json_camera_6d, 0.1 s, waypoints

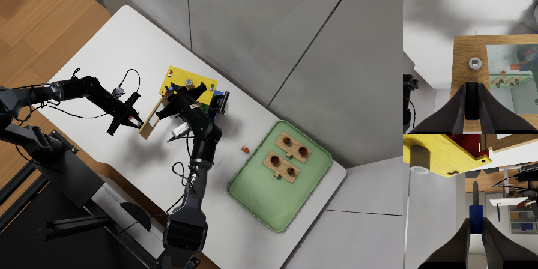R -93 -138 932, -49 -59 64, -82 55 -12, 14. L -216 -34 1059, 60 50 63, 53 -83 16, 15. Camera 1191, 0 -22 -98
{"right": {"position": [-0.093, -0.138, 0.932], "rotation": [0.279, 0.587, 0.760, -0.824, 0.553, -0.124], "gripper": 0.014}, "left": {"position": [-0.216, -0.034, 1.059], "rotation": [-0.603, -0.235, 0.762, 0.527, -0.835, 0.160], "gripper": 0.015}}

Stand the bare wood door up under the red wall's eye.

{"right": {"position": [-0.119, -0.151, 0.948], "rotation": [0.277, 0.574, 0.770, -0.824, 0.554, -0.118], "gripper": 0.000}, "left": {"position": [-0.216, -0.034, 1.059], "rotation": [-0.604, -0.239, 0.760, 0.532, -0.831, 0.162], "gripper": 0.000}}
